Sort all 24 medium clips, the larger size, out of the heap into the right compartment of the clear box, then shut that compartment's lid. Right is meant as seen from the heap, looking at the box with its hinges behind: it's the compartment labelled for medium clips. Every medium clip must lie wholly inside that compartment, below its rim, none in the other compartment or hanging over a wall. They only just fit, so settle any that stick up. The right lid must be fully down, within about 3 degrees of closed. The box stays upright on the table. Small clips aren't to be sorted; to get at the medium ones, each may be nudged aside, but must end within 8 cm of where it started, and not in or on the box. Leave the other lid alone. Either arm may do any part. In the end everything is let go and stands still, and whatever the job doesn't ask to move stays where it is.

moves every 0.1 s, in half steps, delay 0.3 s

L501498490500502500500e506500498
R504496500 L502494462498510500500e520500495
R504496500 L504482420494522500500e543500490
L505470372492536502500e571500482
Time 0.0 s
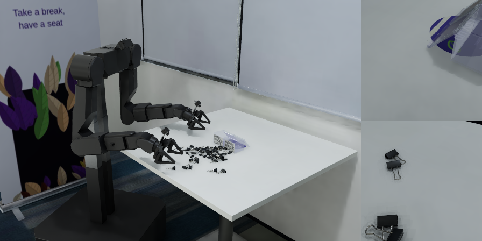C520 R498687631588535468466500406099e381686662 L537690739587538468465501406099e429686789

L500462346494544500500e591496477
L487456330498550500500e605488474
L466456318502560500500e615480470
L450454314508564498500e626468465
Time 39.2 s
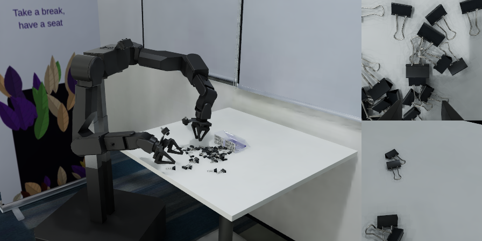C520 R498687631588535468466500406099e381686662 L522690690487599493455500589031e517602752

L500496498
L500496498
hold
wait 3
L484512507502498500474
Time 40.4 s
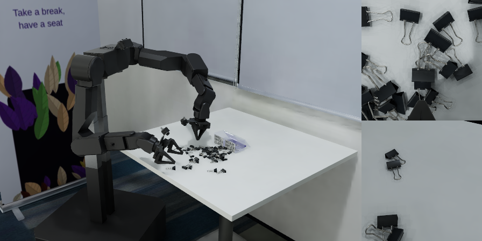C520 R498687631588535468466500406099e381686662 L519691689490599491452503588000e517603752

L492528506
L494516506
L498510504
L498510504
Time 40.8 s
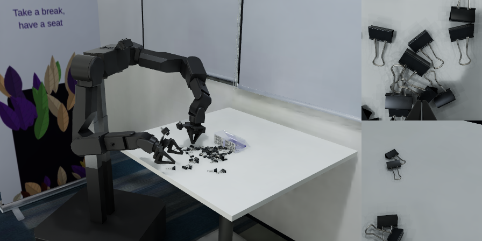C520 R498687631588535468466500406099e381686662 L515697692488599492451501587001e517606755

L498508504
L498510504
L498514504
L500518504
L500518500
L500518500
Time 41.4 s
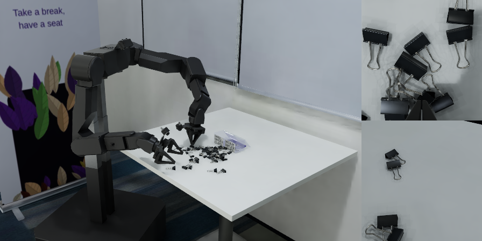C520 R498687631588535468466500406099e381686662 L515699692488599493451500587001e517608755

L492512500
L484508503
L476508503
L470508504
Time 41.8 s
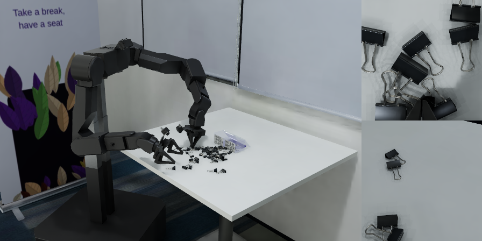C520 R498687631588535468466500406099e381686662 L515701692488599492451501587001e517609754

L474508505
L480508505
L488488507
L490468509
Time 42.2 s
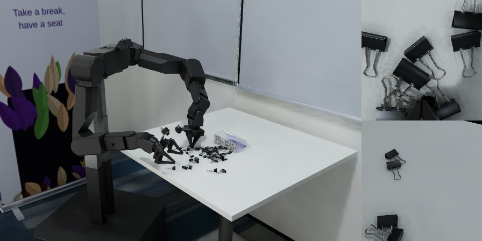C520 R498687631588535468466500406099e381686662 L514701691490599492451502587001e516609754

L524444497500502502531
L561426483498500498531
L567444474496496494518
L541472478496496494500
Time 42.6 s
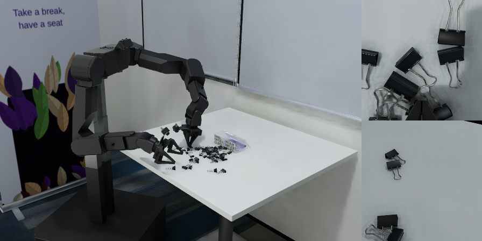C520 R498687631588535468466500406099e381686662 L510699692486599494452499588007e517608754

L515490483
L511494487
L515492487
L511492487
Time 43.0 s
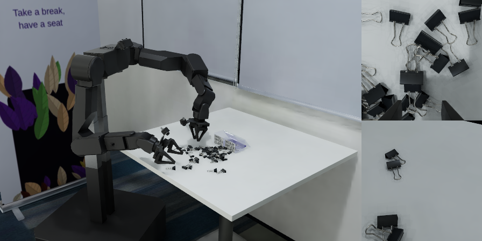C520 R498687631588535468466500406099e381686662 L520691690488599493451500587031e517602753

L507492490
L504492492
L502492492
L502492492
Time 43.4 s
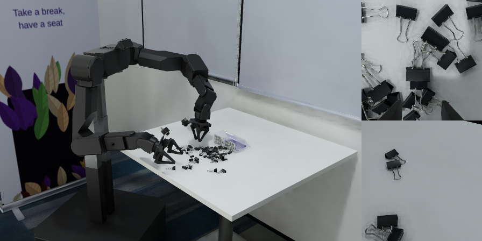C520 R498687631588535468466500406099e381686662 L522691689488599493451500587031e517602751

L502492492
L502494494
L502496498
hold
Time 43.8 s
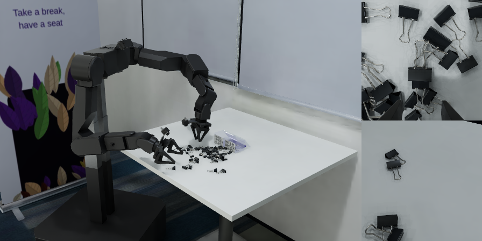C520 R498687631588535468466500406099e381686662 L522690689488599493451500587031e517602751

hold
L500516498500498502510
L500532496500498502510
L496528498502498502505
L490530501
L494526500
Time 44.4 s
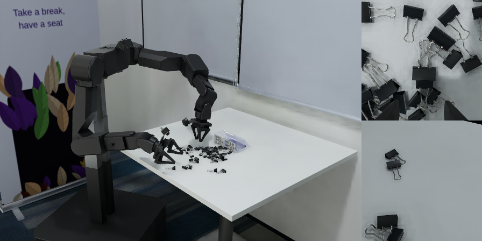C520 R498687631588535468466500406099e381686662 L523691688488599492450501587038e516603751

L494530502
L492526504
L494516504
L498508504
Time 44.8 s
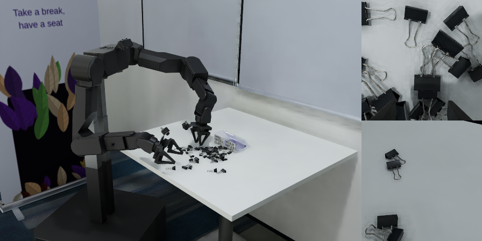C520 R498687631588535468466500406099e381686662 L522696687488599492450500587040e516606749

L498508504
L498508504
L498508504
L496508504
L498506504
L498504502
L498506500
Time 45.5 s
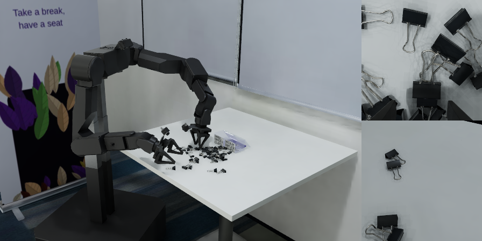C520 R498687631588535468466500406099e381686662 L521697687487599492450500586040e515607748

L498512498
L498512500
L498510500
L500510500
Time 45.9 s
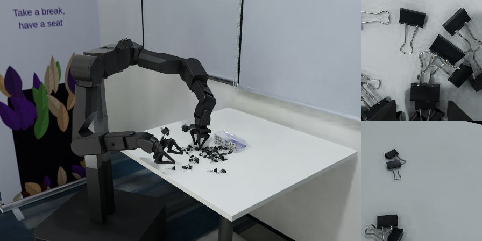C520 R498687631588535468466500406099e381686662 L521698687487599493450500587040e515607748

L500510500
L498510500
L498506500
hold
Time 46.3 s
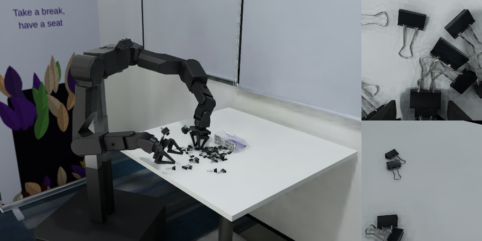C520 R498687631588535468466500406099e381686662 L521701687487599493450500587040e515609747

L500500502500500500479
L500500502500500500479
L500500502500500500490
hold
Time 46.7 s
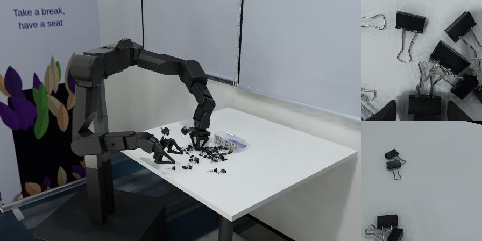C520 R498687631588535468466500406099e381686662 L521701687487599493450500587035e515609747

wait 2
L502488502500500500506
L504478502
L508448502
L512422503
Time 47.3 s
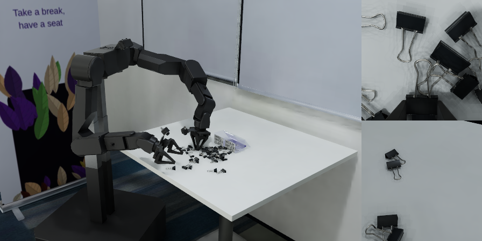C520 R498687631588535468466500406099e381686662 L521701687487599493450500587023e515608747

L520406499
L514406493
L504440492
L504470492
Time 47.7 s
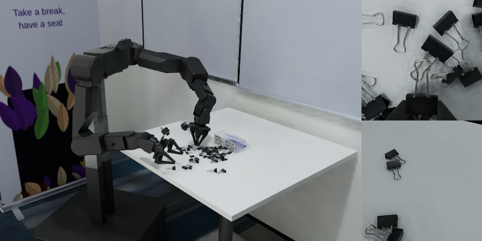C520 R498687631588535468466500406099e381686662 L521694689487599495450498586023e516605749

L502488496
L500490496
L500490498
L500490498
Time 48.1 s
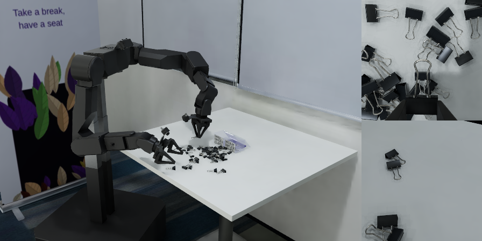C520 R498687631588535468466500406099e381686662 L522685688488599494450499587023e517598751

L500492496
L500494496
L500496498
hold
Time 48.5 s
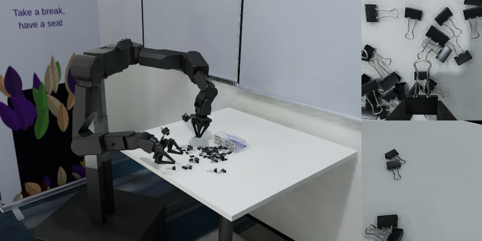C520 R498687631588535468466500406099e381686662 L522684688488599493450499587023e517598751

hold
L530496506497498490500
L561492513495494482500
L569490518495492480500
L573486516493492478500
L575484514493494478500
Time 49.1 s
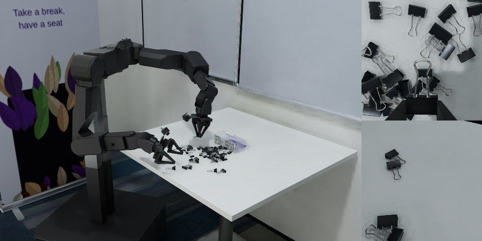C520 R498687631588535468466500406099e381686662 L525684688491599492450502586023e517598752

L567486514495494480500
L571486514493494480500
L575486516493494478500
L573486520495492480500
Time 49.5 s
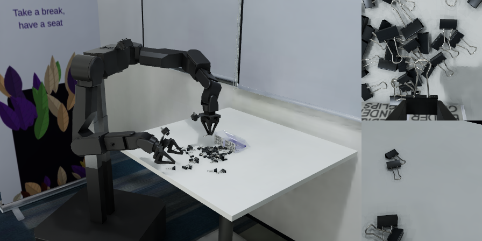C520 R498687631588535468466500406099e381686662 L539682692507599487447515584023e518597758

L573486518495492480500
L569488516495492480500
L561492519495494484500
L551492519497494486500
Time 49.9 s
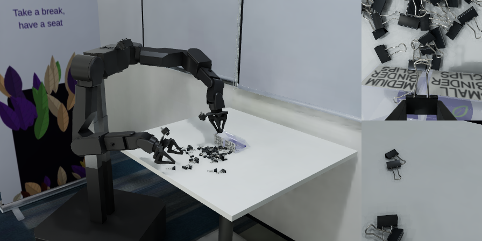C520 R498687631588535468466500406099e381686662 L551681694519597483447525581023e518596761

L535494514499496490500
L529502510502498494500
L531506510502498494500
L533510510502496492500
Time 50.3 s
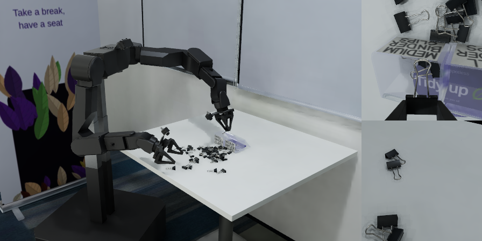C520 R498687631588535468466500406099e381686662 L560679695528594479447533578023e518596763

L525512509502498494500
L518514507502500494500
L516514507502498494500
L514518505
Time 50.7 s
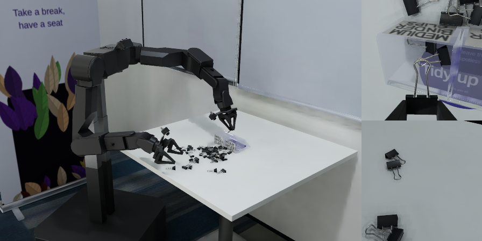C520 R498687631588535468466500406099e381686662 L565679696532592478447537577023e518596763

L512520507
L508518506
L502514504
L500514502
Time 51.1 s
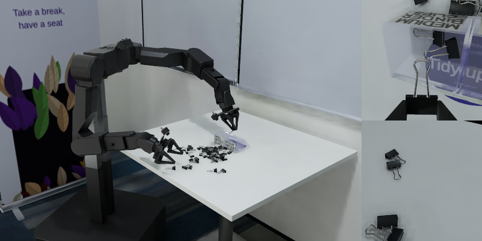C520 R498687631588535468466500406099e381686662 L569679697534591477447539576023e518596762

L498514502
L498514502
L498514502
L498510502
L500504502
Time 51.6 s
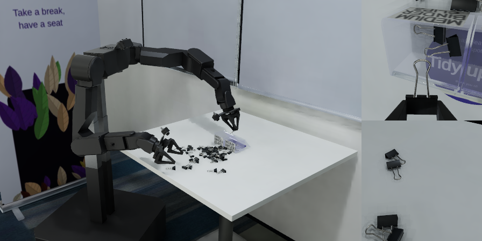C520 R498687631588535468466500406099e381686662 L569679697534591477447539576023e518596762

hold
hold
hold
hold
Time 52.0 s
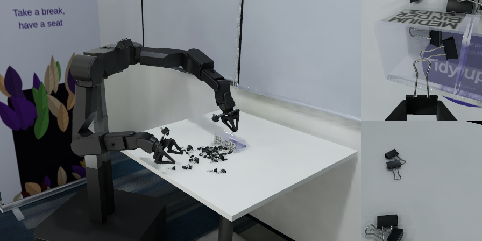C520 R498687631588535468466500406099e381686662 L569681697534591478447538576023e518597760

L504510472
L509518443500500498500
L503514452
L499506484
L509500514
L513498519
L509498512
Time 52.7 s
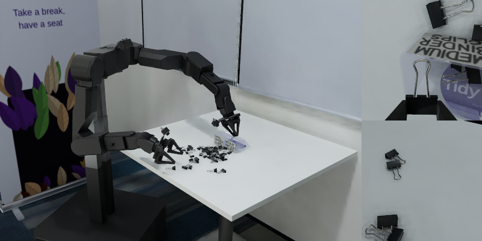C520 R498687631588535468466500406099e381686662 L568683687534591477449538577023e517599751

L505498510
L506510506
L506524500
L504534498
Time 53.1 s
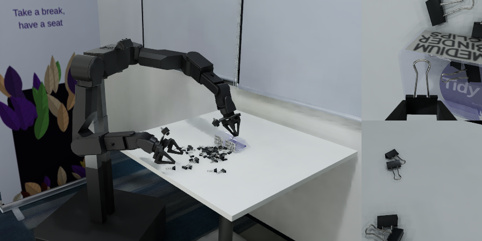C520 R498687631588535468466500406099e381686662 L569683688535591478449538577023e517599751

L498538492
L495534484
L499532484
L501528490
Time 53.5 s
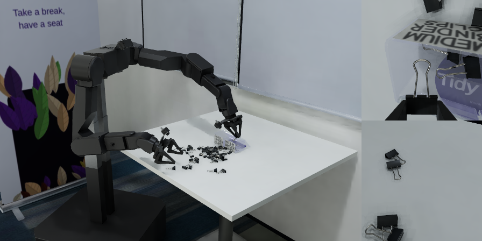C520 R498687631588535468466500406099e381686662 L571687691536591479447538576023e516601751

L500524492
L500516492
L497512490
L495508490502502500514
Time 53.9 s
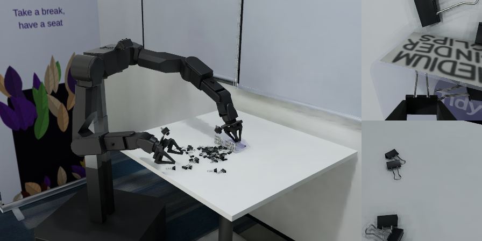C520 R498687631588535468466500406099e381686662 L572694689535591479447538576023e515605746

L494506492500502500505
L493502490
L492504492
L492496494
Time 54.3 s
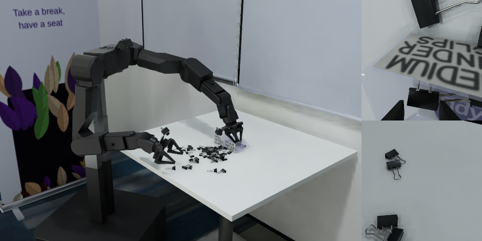C520 R498687631588535468466500406099e381686662 L572695689536591479448538576030e515607745

L492488498
L490474499
L492464504
L488432505
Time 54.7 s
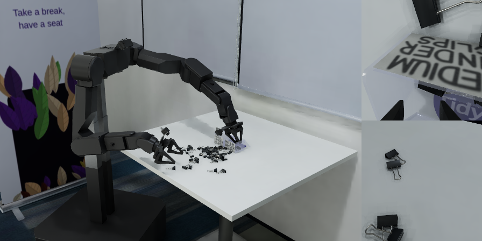C520 R498687631588535468466500406099e381686662 L572695689536591479448538577028e515606746

L478412501
L451430489490500507491
L429460480489498515491
L439484477491502513500
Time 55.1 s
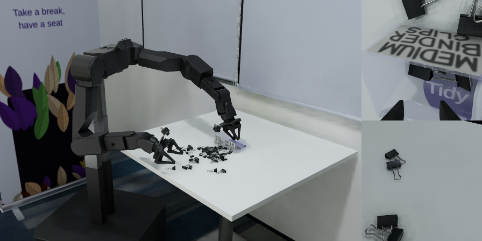C520 R498687631588535468466500406099e381686662 L570689693536591482447536577028e516603751

L439498477491500515500
L429508482489494519500
L431508482491496517500
L435506482491498517500
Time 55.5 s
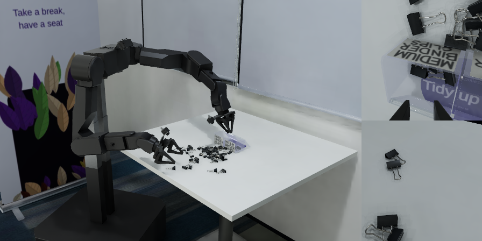C520 R498687631588535468466500406099e381686662 L559681691530593478441536572019e518600760

L445500481491496515500
L451498485491496513500
L459502488493498510500
L467500490495498510500
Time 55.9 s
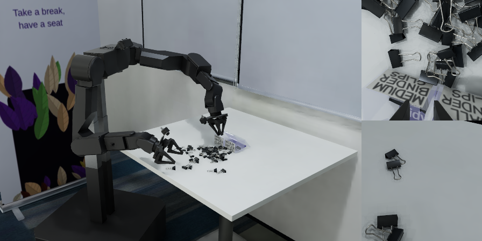C520 R498687631588535468466500406099e381686662 L547684689521595476435532569019e518603764

L477502489494498508500
L485504489494498506500
L485506489494498506500
L487506489494498506500
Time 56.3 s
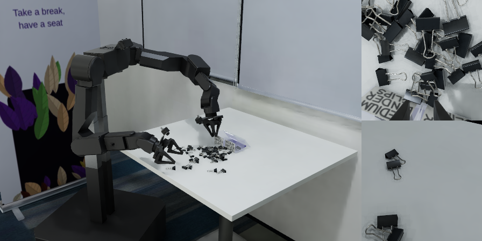C520 R498687631588535468466500406099e381686662 L542685687516595474431530566019e518606765

L487506487496498506500
L487506487496498506500
L491504488496496504500
L495498488
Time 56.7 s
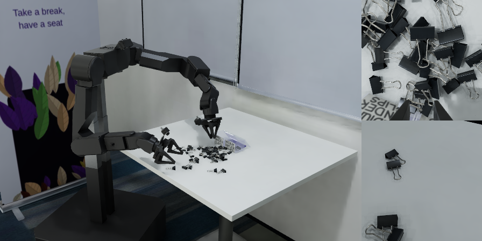C520 R498687631588535468466500406099e381686662 L540687687513595473430528566019e518607765

L495494488
L497492488
L495492488
L495492488
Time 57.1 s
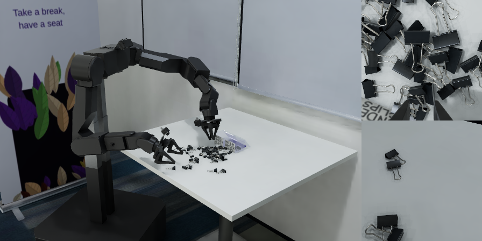C520 R498687631588535468466500406099e381686662 L539689687512595473428527564019e518608765

L495496490
L498498494
hold
hold
hold
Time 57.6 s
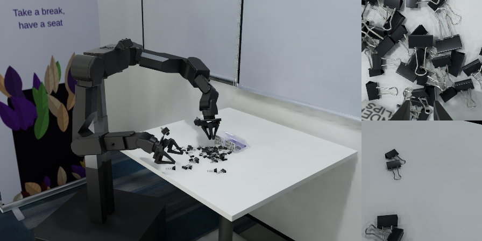C520 R498687631588535468466500406099e381686662 L539688686512595472428528564019e518608765

L491512480504500508511
L482522465509498514511
L488520469506498506506
L491520478508498506500
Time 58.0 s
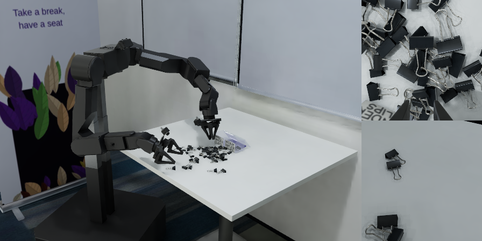C520 R498687631588535468466500406099e381686662 L538688686511595472428527564021e518609764

L498522492510496507500
L503522488510496503500
L489518485508500506500
L496520494
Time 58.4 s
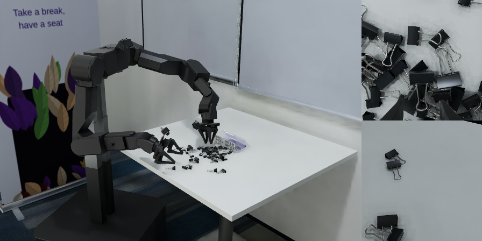C520 R498687631588535468466500406099e381686662 L535691678504597475425519564029e516610755

L506524504
L507526510
L502524508
L500522504
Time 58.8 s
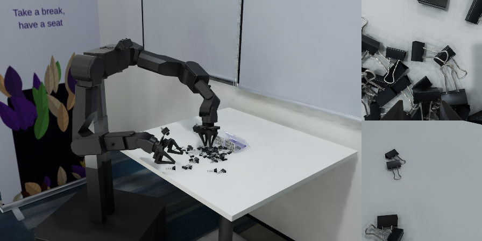C520 R498687631588535468466500406099e381686662 L533693674500597478424515563029e515611748

L500518504
L502514508
L505510510
L504506508
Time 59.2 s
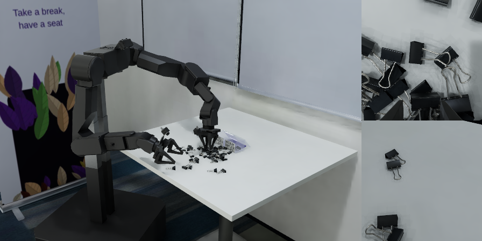C520 R498687631588535468466500406099e381686662 L533697674500598478424514563029e514613747

L502506508
L502506508
L502506508
L502504504
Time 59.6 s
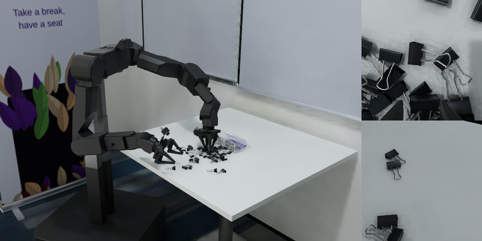C520 R498687631588535468466500406099e381686662 L534697674500598478423514563029e514613746

hold
hold
hold
hold
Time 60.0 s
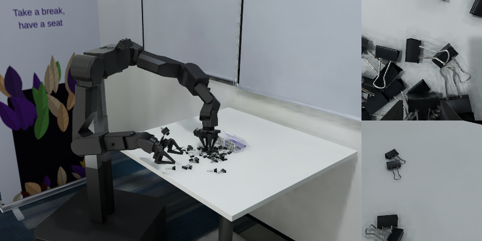C520 R498687631588535468466500406099e381686662 L534698675501598479424514563029e514613746

L500500502
L498502502
L498502502
L498502502
L498502504
L498502504
L498502504
hold
L496502500
L498500500
L500504498
L500506498
L502510500
